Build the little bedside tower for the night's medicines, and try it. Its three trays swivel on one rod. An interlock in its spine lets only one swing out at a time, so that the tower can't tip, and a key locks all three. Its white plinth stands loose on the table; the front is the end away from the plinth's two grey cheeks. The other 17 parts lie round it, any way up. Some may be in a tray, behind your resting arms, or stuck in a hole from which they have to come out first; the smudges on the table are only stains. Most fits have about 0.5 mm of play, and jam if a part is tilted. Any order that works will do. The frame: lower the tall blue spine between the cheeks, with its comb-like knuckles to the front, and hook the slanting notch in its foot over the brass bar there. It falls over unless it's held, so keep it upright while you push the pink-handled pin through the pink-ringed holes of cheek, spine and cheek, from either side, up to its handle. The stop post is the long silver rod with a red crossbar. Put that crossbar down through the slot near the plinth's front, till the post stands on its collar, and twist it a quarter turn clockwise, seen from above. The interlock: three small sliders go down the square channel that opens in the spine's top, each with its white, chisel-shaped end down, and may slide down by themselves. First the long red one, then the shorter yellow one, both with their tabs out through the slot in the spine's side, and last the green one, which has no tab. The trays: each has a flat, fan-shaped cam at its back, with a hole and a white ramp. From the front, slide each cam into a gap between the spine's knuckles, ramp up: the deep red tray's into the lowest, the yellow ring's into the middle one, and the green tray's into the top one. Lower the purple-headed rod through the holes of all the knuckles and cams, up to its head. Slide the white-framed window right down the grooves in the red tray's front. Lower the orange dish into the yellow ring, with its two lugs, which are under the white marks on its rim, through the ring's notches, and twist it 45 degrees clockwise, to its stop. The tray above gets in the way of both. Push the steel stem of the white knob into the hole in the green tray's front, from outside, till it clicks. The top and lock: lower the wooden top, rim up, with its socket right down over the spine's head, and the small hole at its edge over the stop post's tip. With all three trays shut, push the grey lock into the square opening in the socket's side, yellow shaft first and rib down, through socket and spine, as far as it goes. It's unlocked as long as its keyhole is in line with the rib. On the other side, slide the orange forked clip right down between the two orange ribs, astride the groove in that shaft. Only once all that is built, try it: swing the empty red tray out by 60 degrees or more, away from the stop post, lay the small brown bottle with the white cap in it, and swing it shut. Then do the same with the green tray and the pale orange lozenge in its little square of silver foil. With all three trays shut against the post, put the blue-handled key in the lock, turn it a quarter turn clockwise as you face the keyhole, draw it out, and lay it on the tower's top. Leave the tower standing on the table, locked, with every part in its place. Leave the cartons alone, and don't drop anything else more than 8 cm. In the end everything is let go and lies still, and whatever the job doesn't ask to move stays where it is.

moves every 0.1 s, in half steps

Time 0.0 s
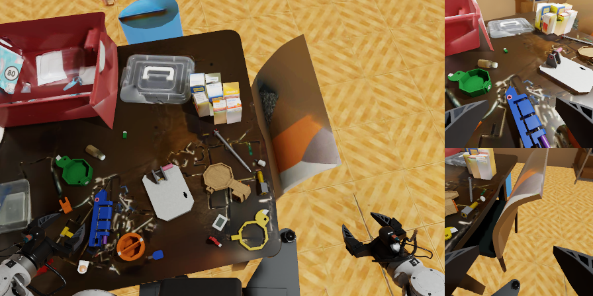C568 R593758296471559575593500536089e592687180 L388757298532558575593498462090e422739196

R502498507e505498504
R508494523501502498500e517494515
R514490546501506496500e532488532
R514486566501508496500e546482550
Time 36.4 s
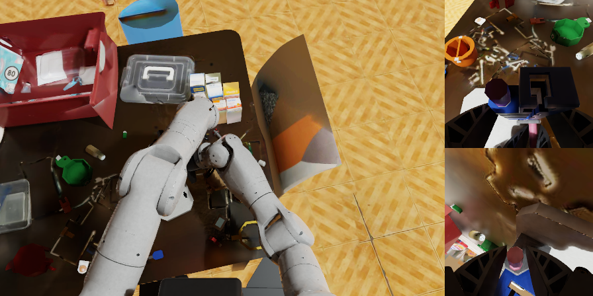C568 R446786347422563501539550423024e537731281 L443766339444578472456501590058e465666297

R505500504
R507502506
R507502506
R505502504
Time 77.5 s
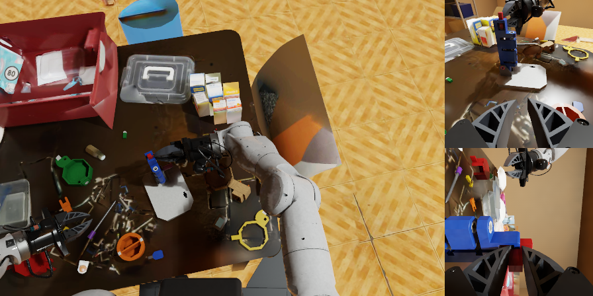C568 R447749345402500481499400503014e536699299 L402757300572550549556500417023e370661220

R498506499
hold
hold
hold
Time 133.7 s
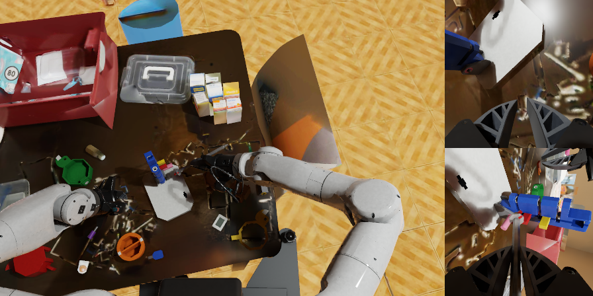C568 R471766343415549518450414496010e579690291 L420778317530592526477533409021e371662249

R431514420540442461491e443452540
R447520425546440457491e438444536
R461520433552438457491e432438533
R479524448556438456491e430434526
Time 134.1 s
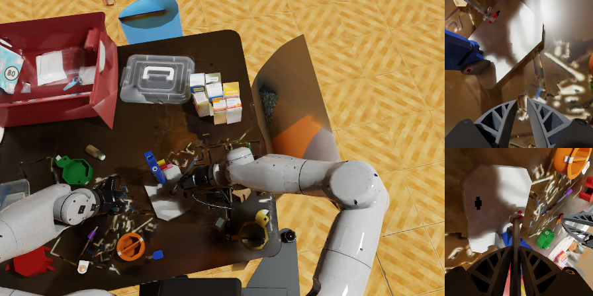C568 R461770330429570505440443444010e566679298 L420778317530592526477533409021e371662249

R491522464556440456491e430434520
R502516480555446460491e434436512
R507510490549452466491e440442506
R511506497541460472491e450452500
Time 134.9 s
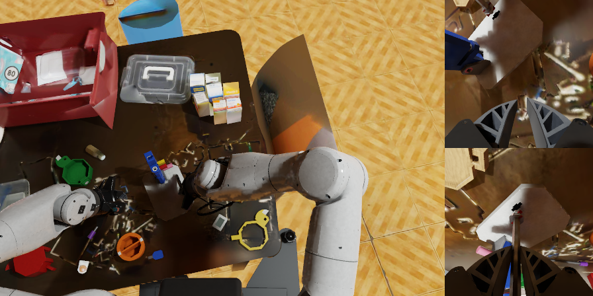C568 R463773327452586516467500406010e550663300 L420778317530592526477533409021e371662249

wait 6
R500506500e499504502
R502516501e497512503
R504522501498502499491e497514503
R502514501e498508501
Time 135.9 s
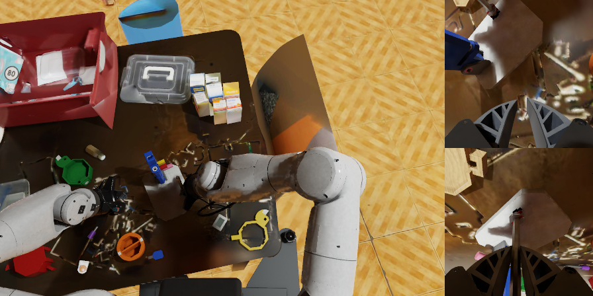C568 R463776327453587516467499406010e549665300 L420778317530592526477533409021e371662249

R499504502
hold
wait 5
R501500498499500502505
hold
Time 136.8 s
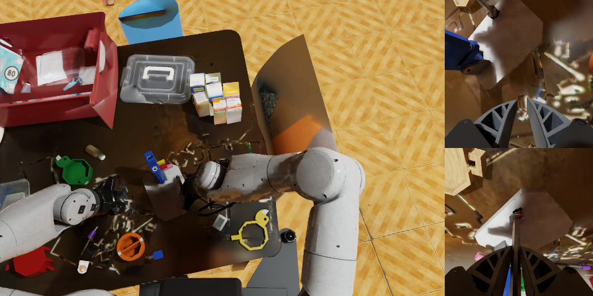C568 R463776327452586516466499406010e549665300 L420778317530592526477533409021e371662249

R501502498
R501506498
R501508498
R502508501
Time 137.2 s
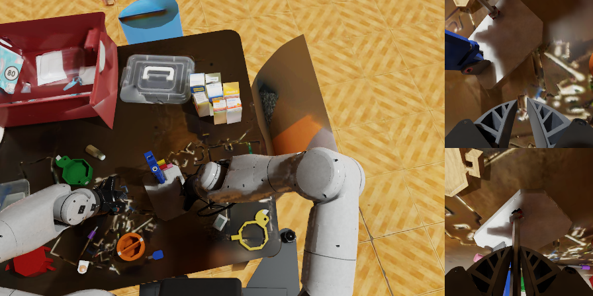C568 R463776327452586516466499406010e549666301 L420778317530592526477533409021e371662249

R502508501
R504512499
R504512499
R507514498
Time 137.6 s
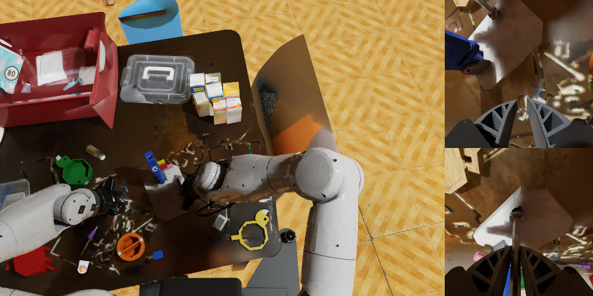C568 R462777327451586516466499406010e549666301 L420778317530592526477533409021e371662249

R507518498
R509518496
R512520495
R512520495
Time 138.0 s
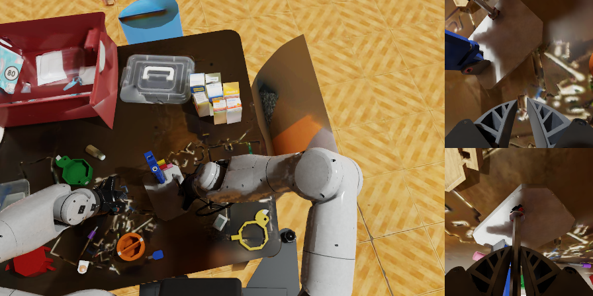C568 R461777328450585517466499406010e549667301 L420778317530592526477533409021e371662249

R514520494
R514520494
R514518494
R516518494
R516516494
R516516494
R516516494
R516516494
R516516494
R516516494
R516516494
R516516494
R516516494
R512510495
R507504496499500498500
R504498499
R500492500500500500500
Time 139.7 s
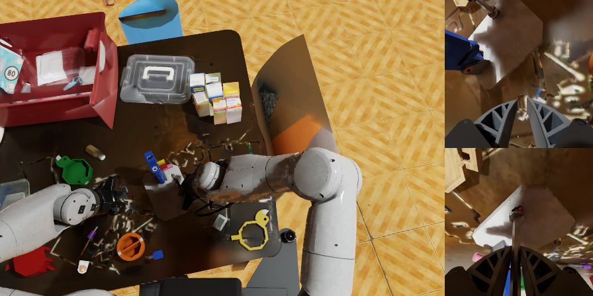C568 R461777327451586516466499406010e548667301 L420778317530592526477533409021e371662249

R498494501
R498494501
hold
hold
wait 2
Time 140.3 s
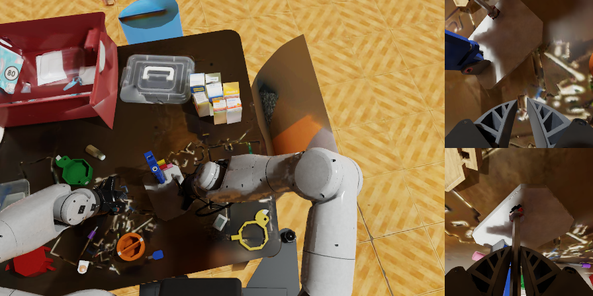C568 R461777327451585516466499406010e549667301 L420778317530592526477533409021e371662249

hold
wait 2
R504500499503500505500
R509500498506500510500
R514506496504500509500
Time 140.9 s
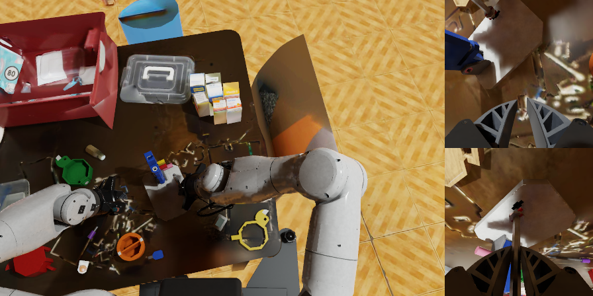C568 R461776328446582519466500406010e551667301 L420778317530592526477533409021e371662249

R512506493502498507500
R509506496
R505506497
R503508497
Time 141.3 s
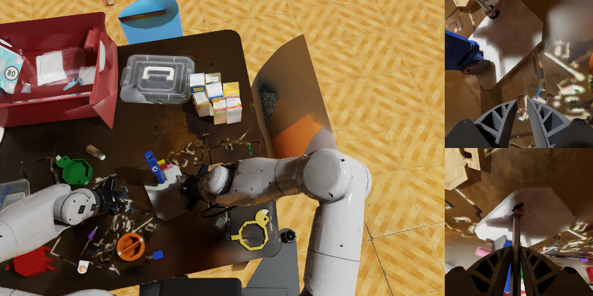C568 R463776327444581519467500406010e553668300 L420778317530592526477533409021e371662249

R503508497
R502510499
R502512501
R502512499
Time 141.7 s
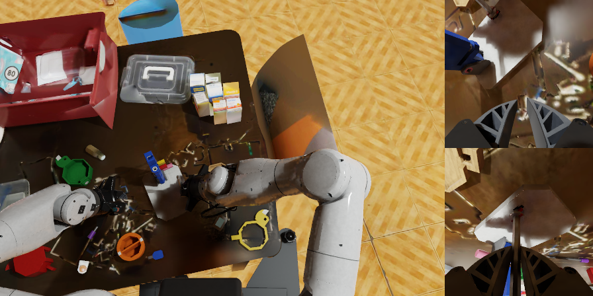C568 R463777327444581519467500406010e553669301 L420778317530592526477533409021e371662249

R501512498
R501512498
R503514497
R505516497
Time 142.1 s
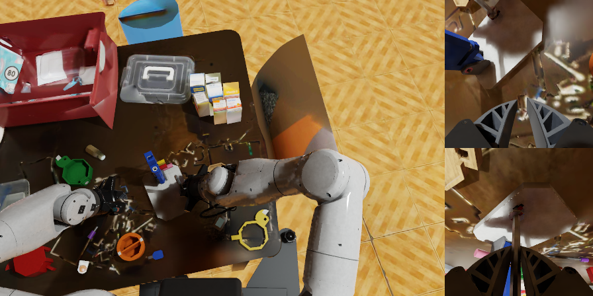C568 R462777328443580520467500406010e553669301 L420778317530592526477533409021e371662249

R505518497
R507520496
R510522494
R512520495
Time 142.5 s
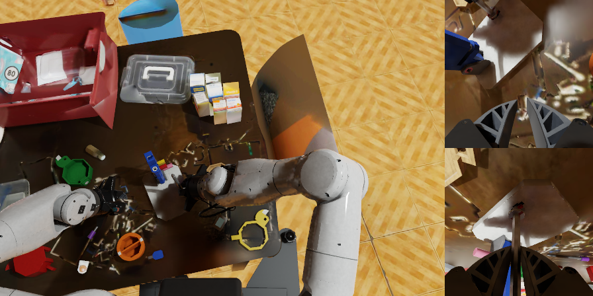C568 R461778328442579520467500405010e552670301 L420778317530592526477533409021e371662249

R512520493
R514520494
R514520494
R514520494
R514520494
R514520494
R512520493
R514520494
R514520494
R514520494
R514520494
R514518494
R510512494
R507506498499500498500
R502500499
R500494500500500500500
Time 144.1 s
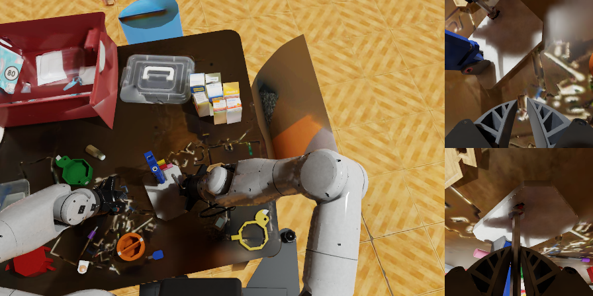C568 R461778328443580520467500406010e552670301 L420778317530592526477533409021e371662249

R498494499
hold
hold
hold
R502500499501500504500
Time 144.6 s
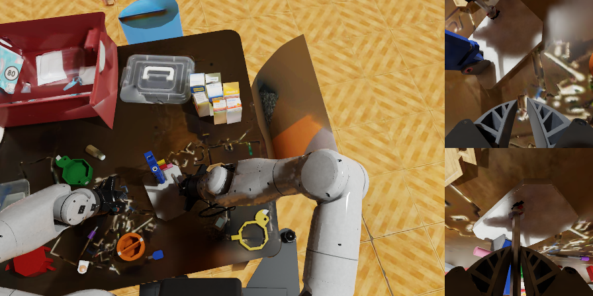C568 R461777328442579520467500405010e553669301 L420778317530592526477533409021e371662249

R505502497502500509500
R509506496
R510508494501500504500
R507504496504500507500
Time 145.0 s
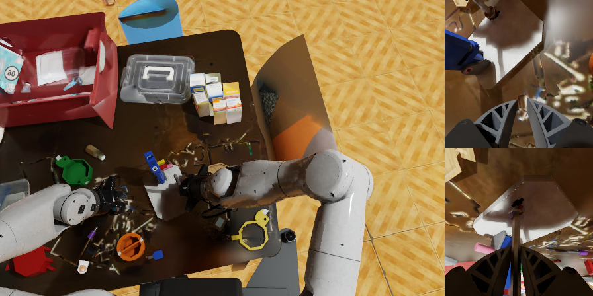C568 R461776328437575521467500405010e555671300 L420778317530592526477533409021e371662249

R510508494
R505508495
R502504499
R502504499
R502504499
R502504499
R502504499
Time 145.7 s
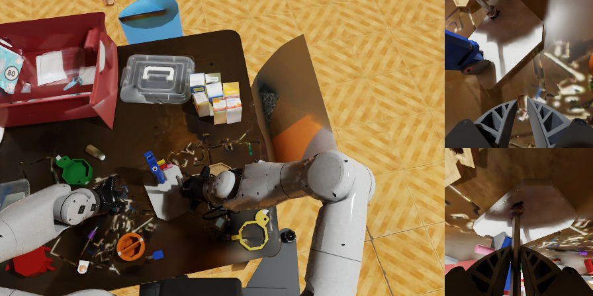C568 R462777327437574522467500406010e556671300 L420778317530592526477533409021e371662249

hold
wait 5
R500502500
R500504500
R500504500
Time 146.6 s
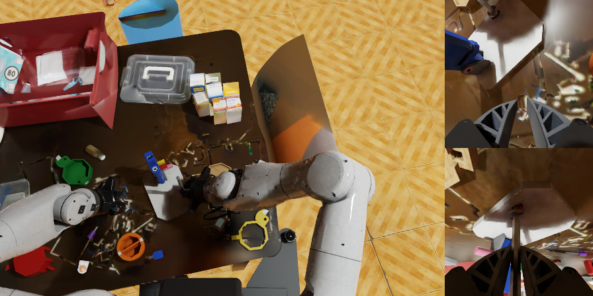C568 R463778327437574522467500406010e556672300 L420778317530592526477533409021e371662249

R500504500
hold
hold
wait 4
R498504499
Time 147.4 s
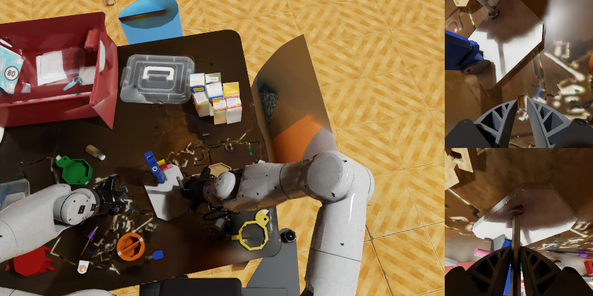C568 R462778327437574522467500406010e556672301 L420778317530592526477533409021e371662249

R500508500
R500506500
R500504500
R498506499
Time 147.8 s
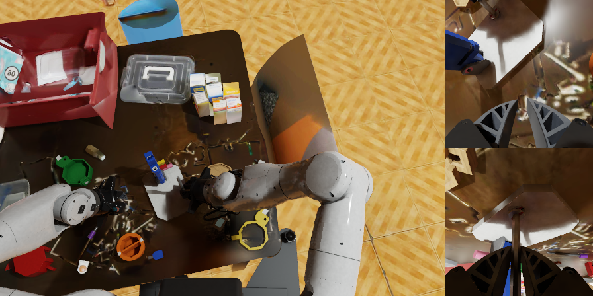C568 R462780327437574522467500406010e555673301 L420778317530592526477533409021e371662249

R500506500
R500506500
R500506500
R500504500
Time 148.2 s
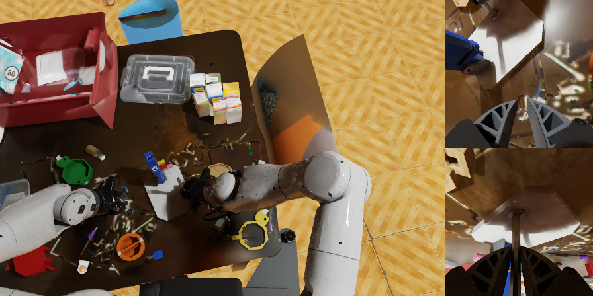C568 R462781327437574522467500406010e555674301 L420778317530592526477533409021e371662249

hold
hold
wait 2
R500502500500516500490
R500502500499532502490
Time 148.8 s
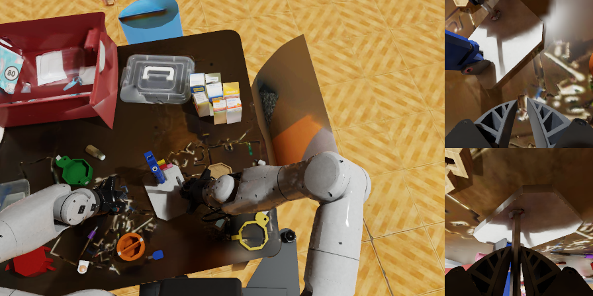C568 R462781328438574527460500408010e555675301 L420778317530592526477533409021e371662249

R502502499498536501491
R502502499498536499491
R503502497498536499491
R503502497498536499491
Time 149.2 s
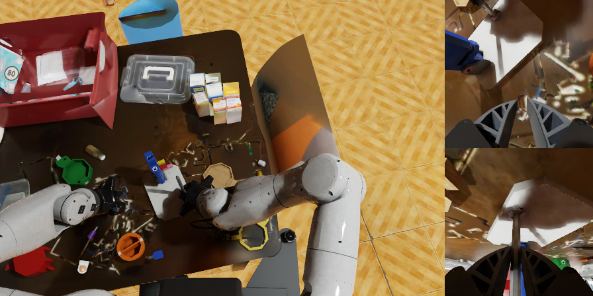C568 R462781328448574543437500423010e554679301 L420778317530592526477533409021e371662249

R503502497498536499491
R501502496498536499491
R501502496498536499491
R502502494498534499491
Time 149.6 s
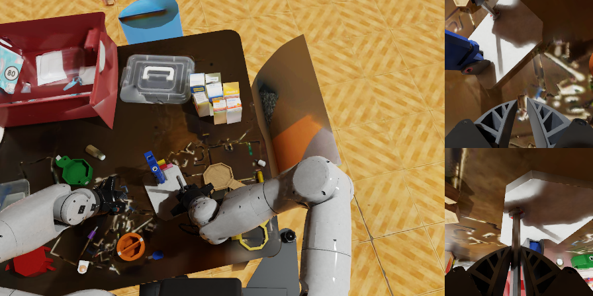C568 R463781329461574555418500442010e550685302 L420778317530592526477533409021e371662249

R500502494498534499491
R499502496498536499491
R499502496498536501491
R499502496498536501491
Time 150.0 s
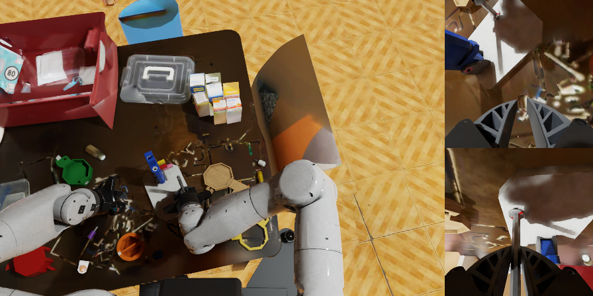C568 R464781329477574563406499466010e543690302 L420778317530592526477533409021e371662249

R499502496498536499491
R499502496498536499491
R499502496498536501491
R499502496498536501491
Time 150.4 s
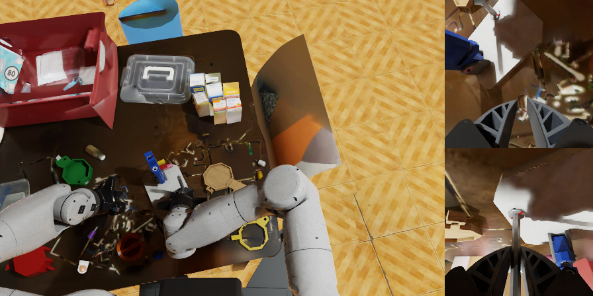C568 R464781329494574567400499492010e534695300 L420778317530592526477533409021e371662249

R499502496498536499491e444498492
R499502496498536499491e438490491
R499502496500534500491
R499502496500534500491
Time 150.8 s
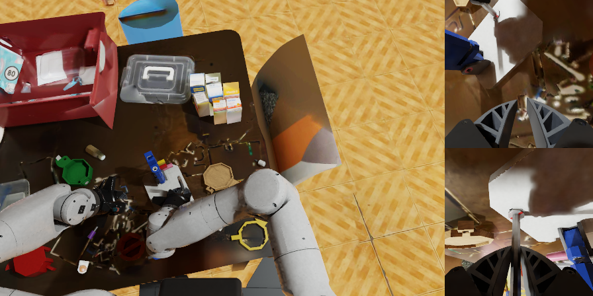C568 R465781329512574566402499519010e524695299 L420778317530592526477533409021e371662249

R499502496498536499491
R499502496498536499491e444490484
R497502497498520501491e463484490
R497502497
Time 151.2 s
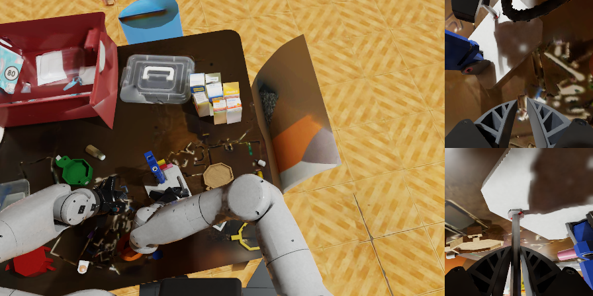C568 R465781329525574562407499537010e516694296 L420778317530592526477533409021e371662249

hold
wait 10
R499502498500500500514
R499502498500500500510
R499502498500500500507
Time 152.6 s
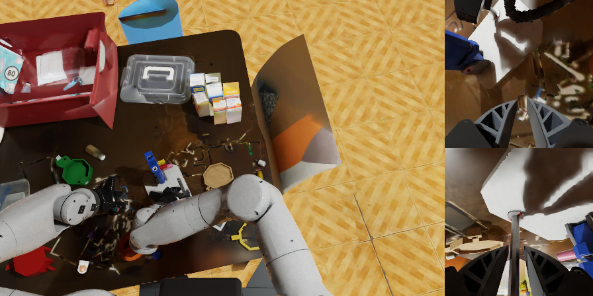C568 R465781329524574562407499537020e515694296 L420778317530592526477533409021e371662249

hold
hold
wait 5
R496490493
R494480486
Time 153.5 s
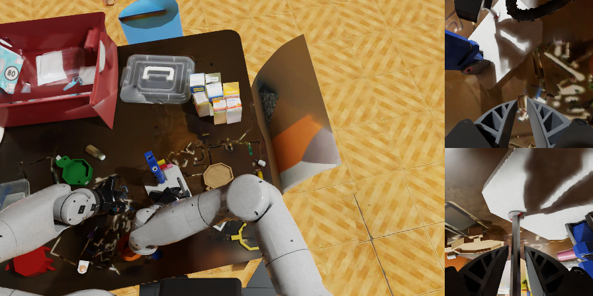C568 R465780328525574562407499538020e515693296 L420778317530592526477533409021e371662249

R491476481
R491476481e484462499
R491476481e480456498
R489474487
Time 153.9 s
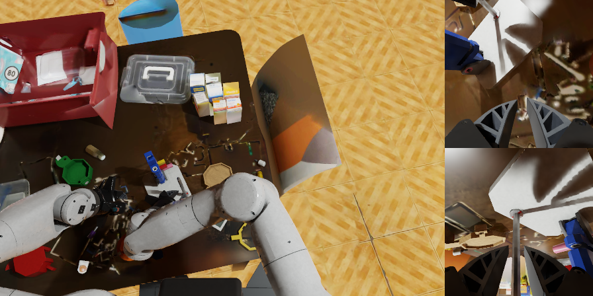C568 R463775324525574562407499538020e512687296 L420778317530592526477533409021e371662249

R492476483
R494482484
R494490492e488478497
R499496498e490482497
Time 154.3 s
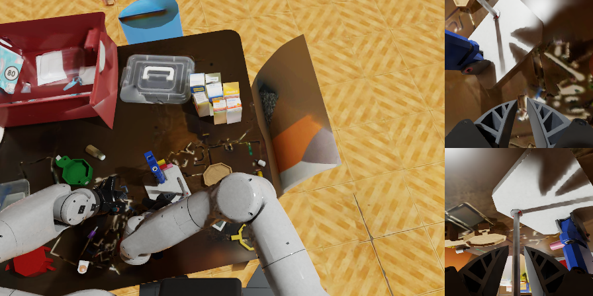C568 R462773321524575562407499538020e510684295 L420778317530592526477533409021e371662249

R499496504
hold
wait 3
L493504494498498499500e501498498
L469514479491492504500e502490501
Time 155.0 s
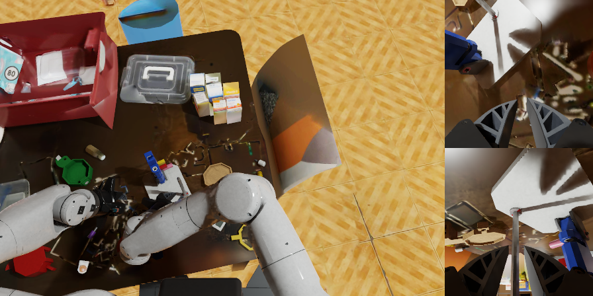C568 R462773321524574562407499538020e510683295 L419779315530592525478532408021e371661249

L435526459481482507500e508478502
L402530441476474510500e512466503
L375528427473468513500e515458500
L352516421472462517500e515454498
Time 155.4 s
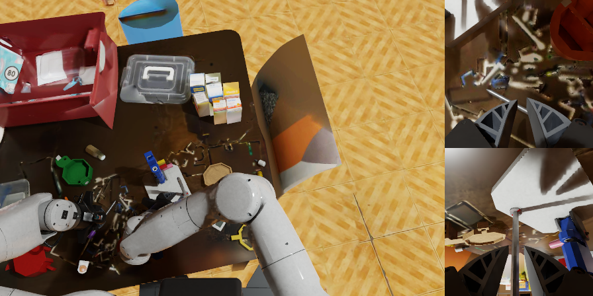C568 R462773321524574562407499538020e510683295 L398785302520597512497513401021e373655249

L341500415476458518500e519450493
L339486415480456519500e520450489
L346474419484456520500e518454487
L369466427489460518500e516460486
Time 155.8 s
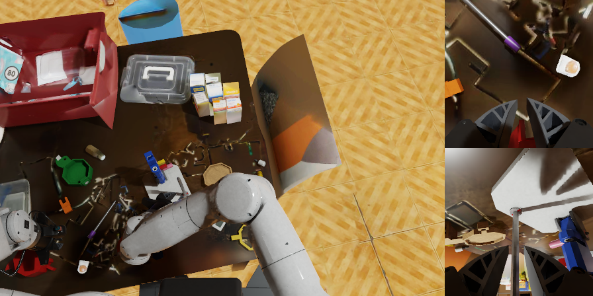C568 R462773321524574562407499538020e510683295 L368782284506600502527500404021e377646247

L400466442494470513500e514468487
L437476465497482510500e509480490
L472488488499492504500e503492497
L494496500
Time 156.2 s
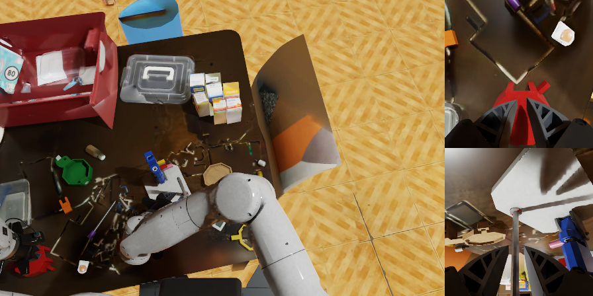C568 R462773321524574562407499537020e510683295 L357779278501600500538500407021e378642246

hold
hold
hold
L498508499499500502540
L500516500499500502540
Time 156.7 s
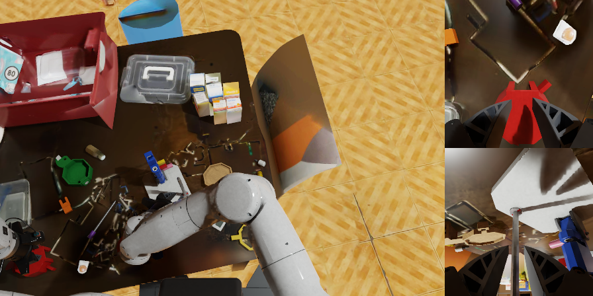C568 R462773321524574562407499537020e510683295 L357779278500600500538500408045e378643246

L502522499500500500535
L502522499500500500515
L501522498500500500505
L502522501
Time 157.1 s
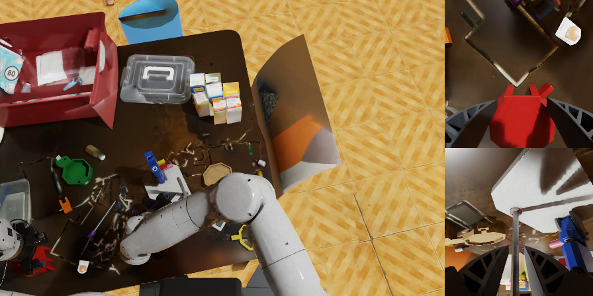C568 R462773321524574562407499537020e510683295 L357784278500600500538500408069e376646246

L500526500
L502530501
L502522499
L502512499
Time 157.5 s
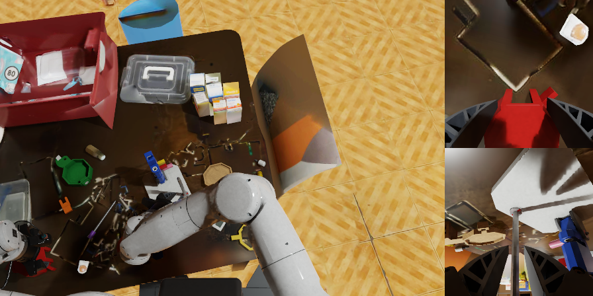C568 R462773321524574562407499537020e510683295 L357788278500600500538500408069e374650246

L498508499
L498506499500502500460
L500502500500502500460
L502500501500500500460
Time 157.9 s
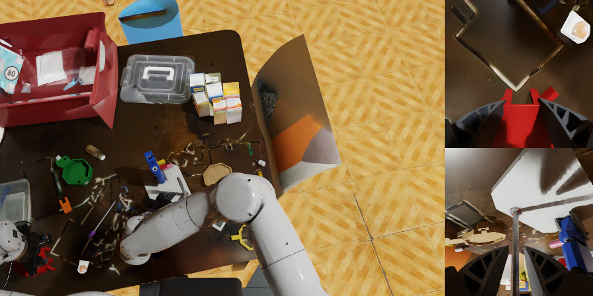C568 R462773321524574562407499537020e510683295 L357789278500600500538500407048e374651246

L502500501500500500460
L502502501500500500460
L502502501500500500460
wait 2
L500490500
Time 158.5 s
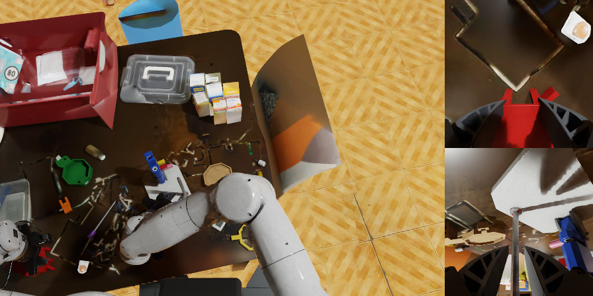C568 R462773321524574562407499537020e510683295 L357789278500600500538500407048e374651246

L500480500
L499472502
L500470500
L500468500
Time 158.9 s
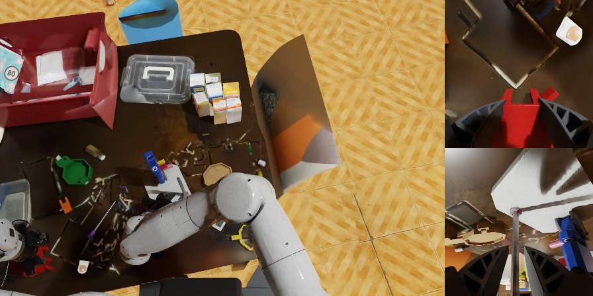C568 R462773321524574562407499537020e510683295 L357784278500600500538500407048e376647246

L498466501
L498468501
L498468501
L500468500
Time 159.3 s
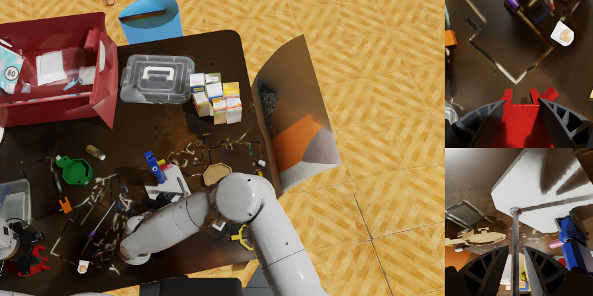C568 R462773321524574562407499537020e510683295 L357778278500600500538500407048e379642246

L499472502
L499486502
L500494500
hold
